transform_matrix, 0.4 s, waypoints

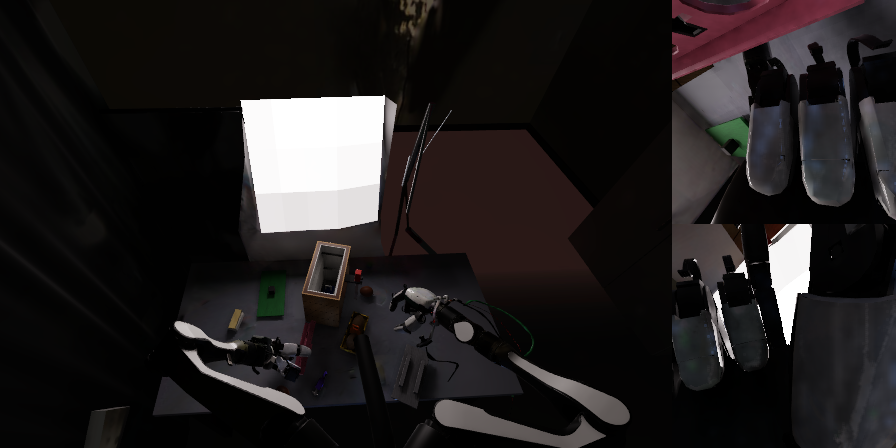R 318 -129 234, -12 77 -62, -99 -9 8, 54, tips 16 109 75, 17 31 81, 19 75 9, 38 72 0, 53 70 -9. L 262 172 76, 42 -86 -29, 26 43 -87, 62, tips 26 -118 71, 27 -30 75, 21 -77 4, 37 -74 -6, 52 -73 -17. Camera -126 69 1165, 67 -1 -74, 0 -100 1
right matrix: -0.005 -0.992 -0.123 0.318 -0.628 -0.093 0.773 -0.129 -0.778 0.081 -0.623 0.234; gripper: 0.054; thumb: 0.016 0.109 0.075; index: 0.017 0.031 0.081; middle: 0.019 0.075 0.009; ring: 0.038 0.072 0.000; little: 0.053 0.070 -0.009
left matrix: -0.869 0.262 0.419 0.262 -0.286 0.426 -0.859 0.172 -0.404 -0.866 -0.295 0.076; gripper: 0.062; thumb: 0.026 -0.118 0.071; index: 0.027 -0.030 0.075; middle: 0.021 -0.077 0.004; ring: 0.037 -0.074 -0.006; little: 0.052 -0.073 -0.017

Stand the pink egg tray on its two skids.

right matrix: -0.177 -0.983 -0.054 0.270 -0.396 0.021 0.918 -0.054 -0.901 0.184 -0.393 0.188; gripper: 0.052
left matrix: -0.901 0.083 0.425 0.251 -0.426 0.008 -0.905 0.105 -0.079 -0.996 0.028 0.095; gripper: 0.019
